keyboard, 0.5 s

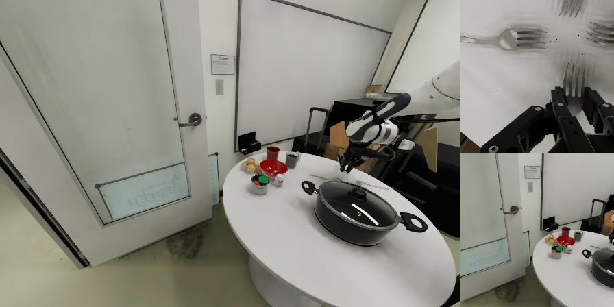R 683 493 739, -3 100 2, -96 -3 27, 24. Camera 537, 1 47 88, 100 -1 0

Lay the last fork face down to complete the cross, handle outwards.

> f14 w2 x23
